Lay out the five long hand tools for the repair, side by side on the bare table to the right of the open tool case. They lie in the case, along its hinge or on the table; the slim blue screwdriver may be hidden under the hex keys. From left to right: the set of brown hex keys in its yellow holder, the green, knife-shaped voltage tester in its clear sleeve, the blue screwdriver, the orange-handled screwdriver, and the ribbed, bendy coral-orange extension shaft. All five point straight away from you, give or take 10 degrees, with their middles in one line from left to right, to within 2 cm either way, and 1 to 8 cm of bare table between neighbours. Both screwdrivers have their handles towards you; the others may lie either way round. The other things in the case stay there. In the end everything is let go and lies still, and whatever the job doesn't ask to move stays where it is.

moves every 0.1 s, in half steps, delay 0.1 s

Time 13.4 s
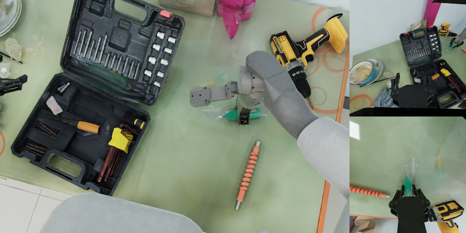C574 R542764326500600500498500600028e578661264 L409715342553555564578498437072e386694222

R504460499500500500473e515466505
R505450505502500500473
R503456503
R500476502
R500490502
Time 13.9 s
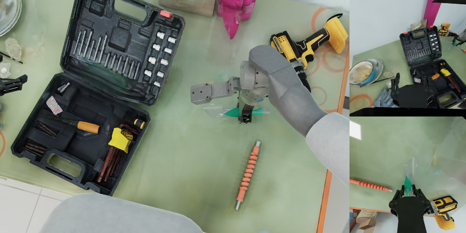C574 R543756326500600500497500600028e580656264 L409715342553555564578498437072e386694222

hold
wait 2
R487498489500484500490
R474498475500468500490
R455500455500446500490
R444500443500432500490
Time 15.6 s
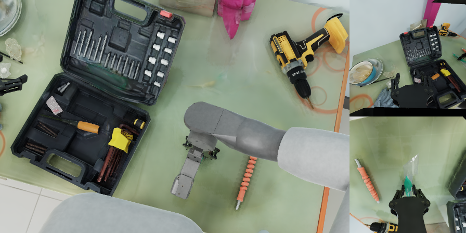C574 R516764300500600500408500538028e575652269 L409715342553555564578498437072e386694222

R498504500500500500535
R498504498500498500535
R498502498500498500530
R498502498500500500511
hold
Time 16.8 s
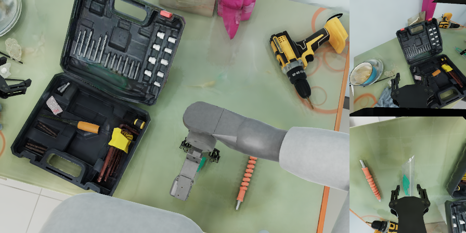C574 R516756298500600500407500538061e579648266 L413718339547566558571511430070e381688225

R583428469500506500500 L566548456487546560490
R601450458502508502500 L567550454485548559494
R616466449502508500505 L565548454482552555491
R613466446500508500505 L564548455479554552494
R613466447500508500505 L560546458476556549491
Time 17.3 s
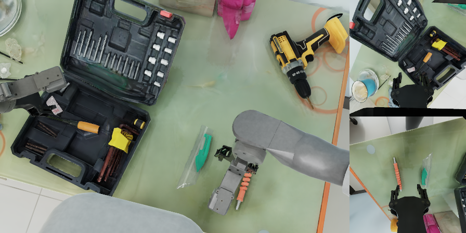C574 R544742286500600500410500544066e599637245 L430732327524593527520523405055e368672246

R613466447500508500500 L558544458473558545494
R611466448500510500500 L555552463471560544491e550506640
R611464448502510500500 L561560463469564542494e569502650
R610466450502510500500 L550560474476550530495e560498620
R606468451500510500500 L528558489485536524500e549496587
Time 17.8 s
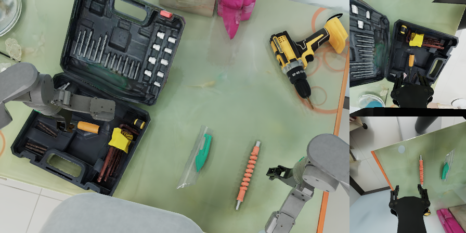C574 R569735274500600500413500549067e610633220 L441743318506600503481504402045e371667269

R578476466502508500505 L510534500493518514500e528492549
R556482477502506500505 L503510503499504504500
R526490488 L499498504
R510496498 L498500500
hold
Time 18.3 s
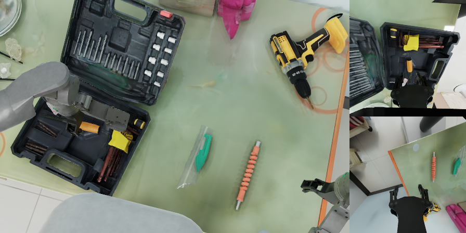C574 R581732268500600500414500552071e611633203 L442748318500600500474500404044e376667278

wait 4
L502514498
L503528495
L503540493
L499542496e506500509
L499532496e505492513
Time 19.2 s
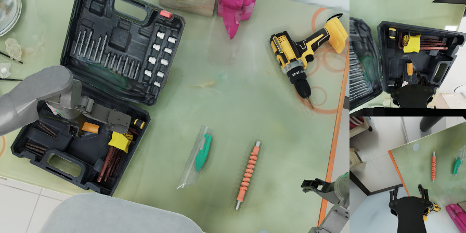C574 R581732268500600500415500552071e611633203 L443755317501600500474500403044e377668278

L496518501
L499508504500498500460
L500502502500498500460
L502498500500500500468
L502498500500500500480e501484512
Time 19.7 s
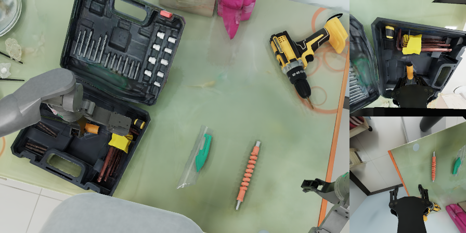C574 R581732268500600500415500552071e611633203 L442757317500600500475500403020e377666279

L502470502500500500480e495468513
L497440505502502502480
L502432508
L501438506
L501462506
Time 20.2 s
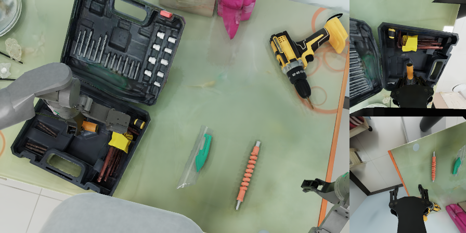C574 R581732268500600500415500552071e611633203 L442746317500600499474499403020e376661281

L501486506
hold
Le501492504
L525498492500512500490
L548498485500526500490
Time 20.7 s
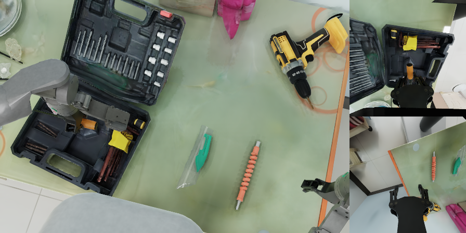C574 R581732268500600500415500552071e611633203 L443744317499600500472500404020e378660283

L589500465500546498490
L609500457500556498490
L624498449498562498490
L623498454500562500490e595502573
L623500455500564500490e607490572
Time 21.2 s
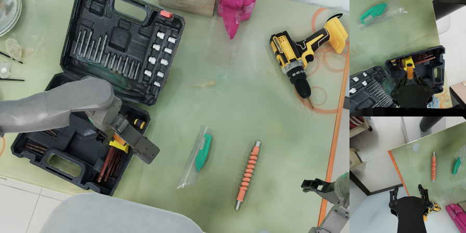C574 R581732268500600500415500552071e611633203 L469744306500600499431500427020e393663294

L619500456502564500490
L619500456502562500490
L618500452500562500490e627484543
L619500456500562502490e631476534
L618500461502562502490
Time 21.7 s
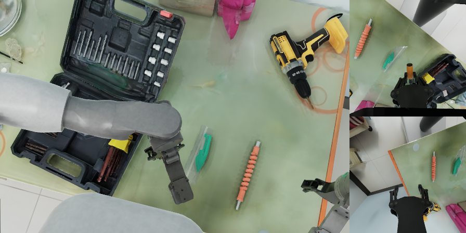C574 R581732268500600500415500552071e611633203 L500744295500600499403500475020e422662306

L619500456502562500490
L619500454500562500490
L613518458500558500490e629474483
L608536461502554500490e627474471
L568566482504536501490
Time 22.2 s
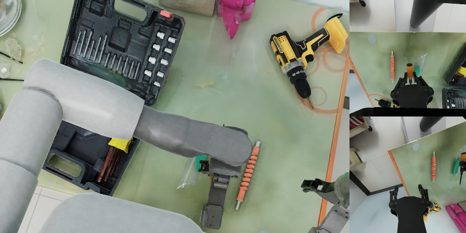C574 R581732268500600500415500552071e611633203 L529748283501600499404501529020e451660305

L533588492502518502490
L503578497499504504490
L499554494
L498528498
L498514498
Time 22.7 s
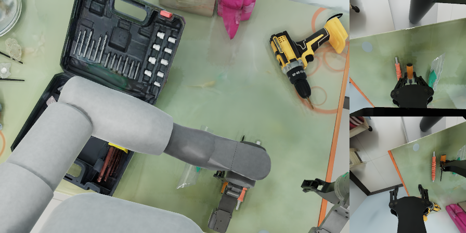C574 R581732268500600500415500552071e611633203 L533762282500600500406500535020e461664299

L500504500500502500514
L500502500500502500514
L500502498500500500513
hold
Le504490501
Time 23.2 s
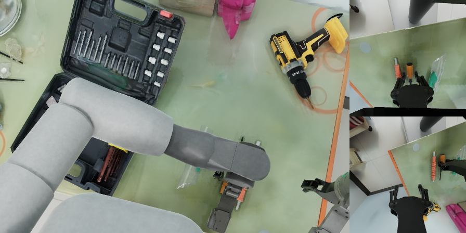C574 R581732268500600500415500552071e611633203 L533763282500600500407500536033e461664299

Le504490501
L499498504
hold
hold
hold
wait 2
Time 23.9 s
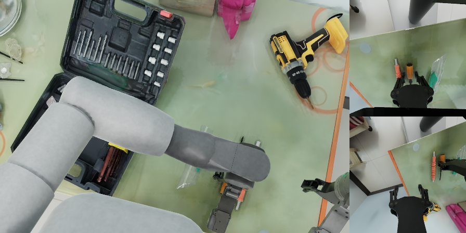C574 R581732268500600500415500552071e611633203 L533763282500600500407500536033e461662300

hold
L500476500
L500450500
L478430511
L453424521
L418452537502502500506
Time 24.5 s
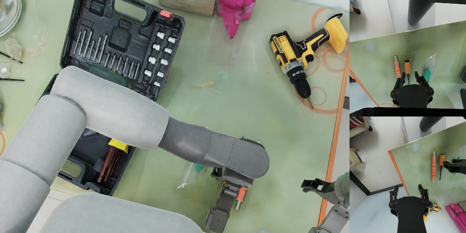C574 R581732268500600500415500552071e611633203 L528751283499600499406499535033e454657304

L397482542502502498506e406448538
L381500546500502500507e398448531
L378500548
L381500546500502502507
L380500542500502500505
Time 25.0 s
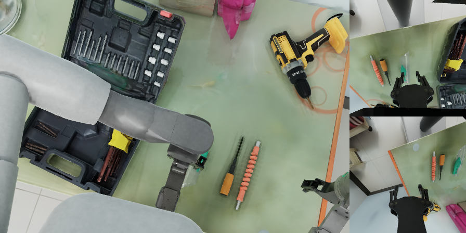C574 R581732268500600500415500552071e611633203 L501749294500600500407500537043e430646310

L381500544500502500507
L378502542
L385500543500500502506
L390500539
L417500531
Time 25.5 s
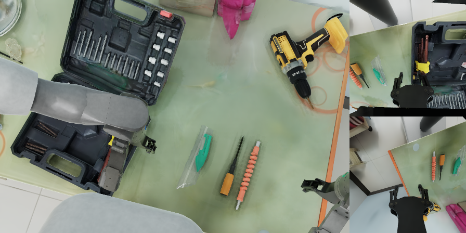C574 R581732268500600500415500552071e611633203 L472749305500600500408500539052e406640306

L441500520
L473500508
L490500502
hold
hold
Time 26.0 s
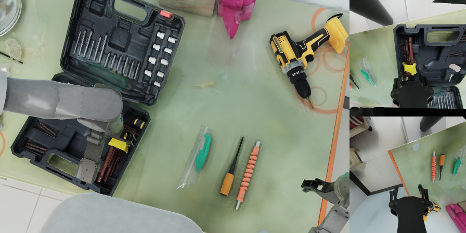C574 R581732268500600500415500552071e611633203 L464750308500600500407500538053e397639303

hold
L500514500500496500500
L498526500500490500500
L496536499498494500500
L497540497
L497532497
L499524496e500522498
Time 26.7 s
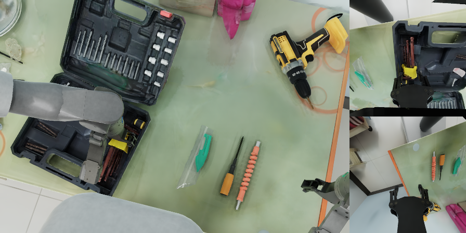C574 R581732268500600500415500552071e611633203 L464757308500600500406500535053e398642303

L500512498500498500460e495516497
L500504498500498500460
L500500498500500500460
L500498498500500500460
L500474500500500500460
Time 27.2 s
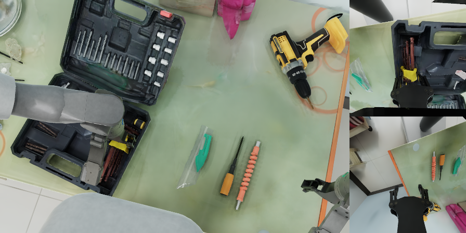C574 R581732268500600500415500552071e611633203 L464757307500600500406500534048e397642303

L500452500
L505444505
L505448505
L505470503
L505488503
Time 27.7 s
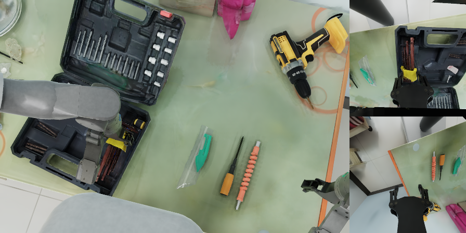C574 R581732268500600500415500552072e611633203 L464748308500600500406500534048e396639302

hold
hold
hold
L526498506500498500490
L550500511500496500460
L585502522500494500460
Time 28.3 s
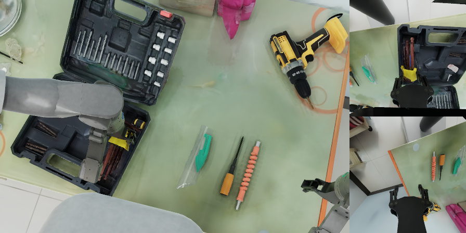C574 R581732268500600500415500552072e611633203 L469747309500600500406500533047e401640304

L604504525500490500460
L619512528502490498490
L617520527502490500490
L584550518500494500490
L554576510500496500490
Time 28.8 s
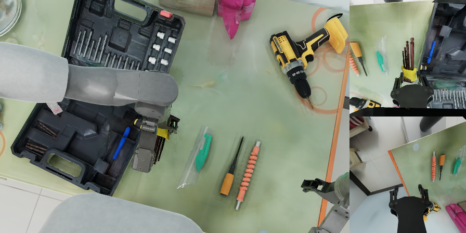C574 R581732268500600500415500552072e611633203 L495751315501600501403501525047e421645310

L517574502
L503554495
L498526498
L499512496
L495512495498500500514
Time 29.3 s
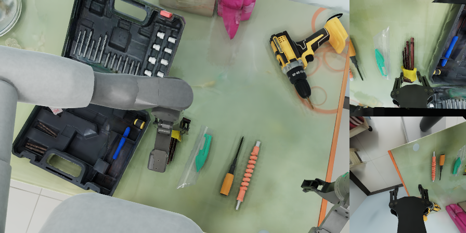C574 R581732268500600500415500552072e611633203 L498761316501600501403500524047e429652310

L495512495498500500511
L494512493498500502509
L498506498
L498504498
hold
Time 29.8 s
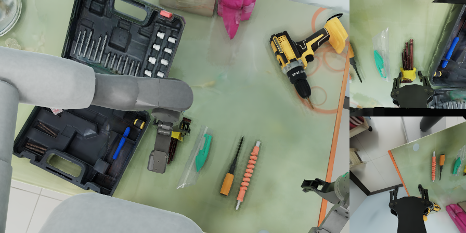C574 R581732268500600500415500552072e611633203 L497762316500600500403500524056e428651310

hold
L498474498
L498444498
L494428501502472498500
L485432499502444498500
L476458493502430500493
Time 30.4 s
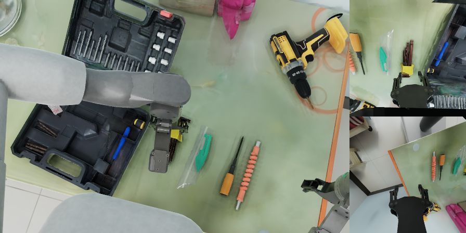C574 R581732268500600500415500552072e611633203 L494751314499600500400499497055e423649310

L476480493502424500493
L471494488500422498491
L468500487500422498495
L470500486500422498493e469516491
L472500486500422498495e471522488
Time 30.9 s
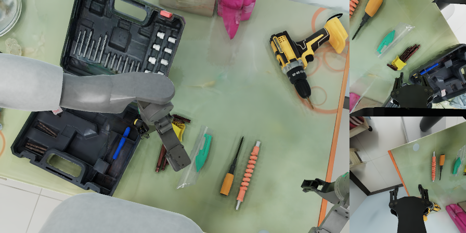C574 R581732268500600500415500552072e611633203 L486750312500600500422500437045e414652308

L471498490500422500493
L472500486498422500495
L473500488500420498493
L472500486500420498495
L464498496502418502493
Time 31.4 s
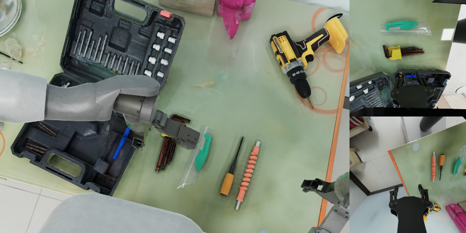C574 R581732268500600500415500552072e611633203 L481750308502600498476499403035e407657305

L453496500503404505495e478462501
L438496500502386508493e465478492
L425496495500372510495e456478487
L414496491499360515493e449480483
L401498490498350519495e443486476
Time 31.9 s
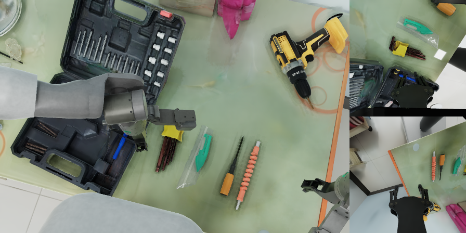C574 R581732268500600500415500552072e611633203 L480750307509600499523497403025e402652304

L392498486495348522493e438492471
L387498481491352523500e437500467
L404500477490386521500e448504469
L442500480494432512500
L488498494500476500500
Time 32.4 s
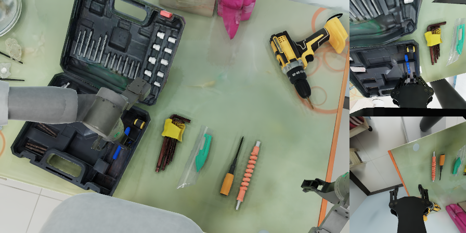C574 R581732268500600500415500552072e611633203 L464751304499600500590500457019e393652299

hold
hold
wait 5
L500518502
L499534504
L498546500
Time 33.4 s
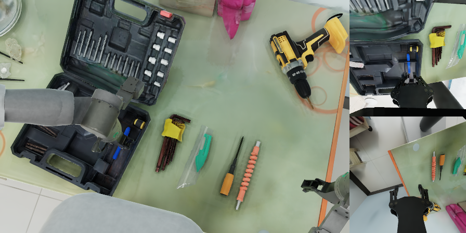C574 R581732268500600500415500552072e611633203 L464753305501600501591500459019e392653298

L498548498
L497542497
L497534497
L497524497498500502494e503526493
L497516497498500502494e500524492
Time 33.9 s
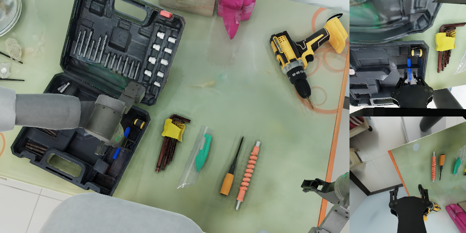C574 R581732268500600500415500552072e611633203 L464762305500600501591500459017e395657299

L501508496498500500494
L500504500
L500502500500500500487
L500502500500500500489
L500502500500500500494
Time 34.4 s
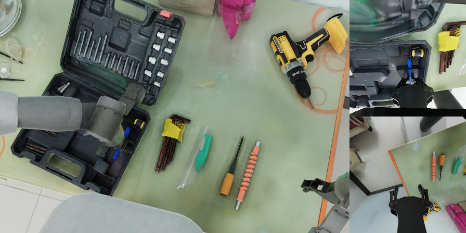C574 R581732268500600500415500552072e611633203 L464763305500600500591500459006e394659298

L500502500500500500494
L500470500500500500494
L500438500
L503424505
L504430507e482480494
L501460506e488492494
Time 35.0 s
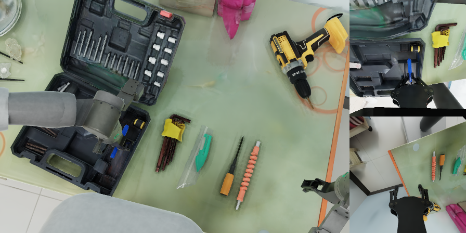C574 R581732268500600500415500552072e611633203 L464750305500600500591500460006e392656297

L503484503
hold
hold
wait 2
L512500497500518500494
L525500494500538500494
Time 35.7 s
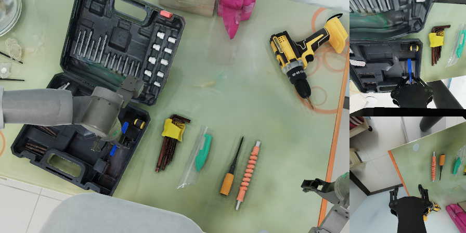C574 R581732268500600500415500552072e611633203 L464749305500600500589500455006e393655298

L545500490500560500494
L555500488500574500494
L560500484500580500494
L558502485500582500494
L558502485500582500494e565500526
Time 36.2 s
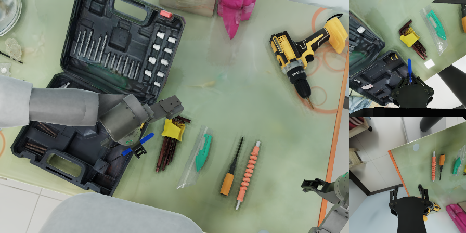C574 R581732268500600500415500552072e611633203 L477749302500600501543500410006e405655304

L560502482498580500494e577474532
L558500485500582502494
L555498488502584502494
L554500486501586504494e614402523
L558500485501592504494e632386513
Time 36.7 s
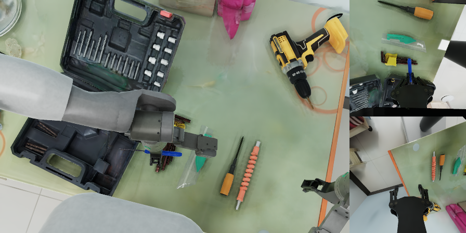C574 R581732268500600500415500552072e611633203 L493750297502600498476499403006e425646309

L556498493505596503494e629396499
L549498497505588503494
L550500495503582503494
L552500494503582503494e564486483
L554502492504582501494e546508487
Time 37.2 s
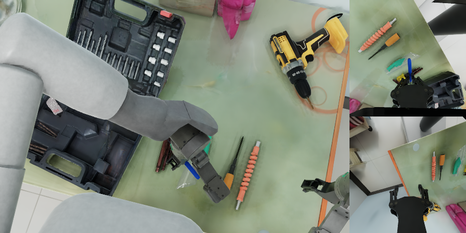C574 R581732268500600500415500552072e611633203 L507749295500600500412500452006e450630308

L557504481500578500494
L559510478498580500494
L557514491500582502494e538532487
L550542493502572502494e529566491
L547572481498560498494
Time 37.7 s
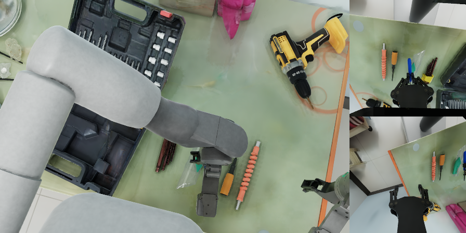C574 R581732268500600500415500552072e611633203 L522753292500600501402500521006e460634304

L523572483496534501494
L505558495498510502494e499570496
L498532498e482558504
L500514490
L501504496500498500515
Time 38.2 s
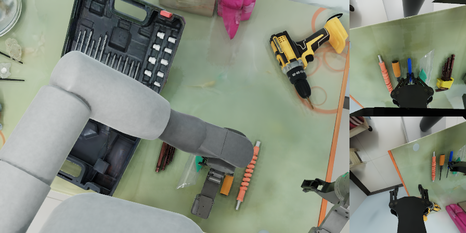C574 R581732268500600500415500552072e611633203 L525764290500600500407500536006e462648303

L500502498500500500515e481530504
L500502498500500500512e481528504
L500504492
hold
L499500506
